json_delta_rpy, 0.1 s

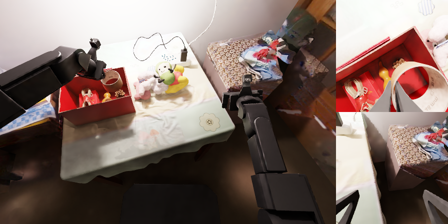R 609 -272 110, 84 -9 -53, -1 -99 16, 99. L 655 296 161, 43 -10 -90, -23 -97 0, 6. Base. Camera 217 24 621, 50 0 -86, 1 -100 1

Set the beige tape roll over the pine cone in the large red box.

{"left": {"position": {"x": 4.5, "y": 3.7, "z": -10.3}, "rotation": {"roll": 0.3, "pitch": 0.8, "yaw": 0.2}, "grip": 0.00}}
